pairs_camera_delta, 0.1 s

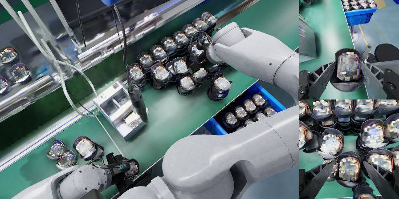R 206 -139 825, -16 14 98, 84 -51 21, 70. L -76 270 744, 48 12 87, 44 82 -35, 58. Camera 841, -1 -40 -92

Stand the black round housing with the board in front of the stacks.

R: position x=+0 y=+5 z=+8 rotation rx=-0.4 ry=+0.0 rz=-0.1 | L: position x=+60 y=-32 z=+10 rotation rx=-0.2 ry=-1.0 rz=-5.5 grip=-10
